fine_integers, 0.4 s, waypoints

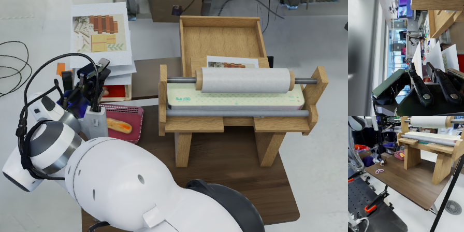R 760 295 342, 89 -46 -1, -1 0 -100, 31. Camera 136 190 1093, 54 -7 -84, -4 -100 6
75951,29534,34152,-9534,15631,-15476,3050

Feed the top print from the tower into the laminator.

76737,30274,33832,-9639,15479,-15266,17
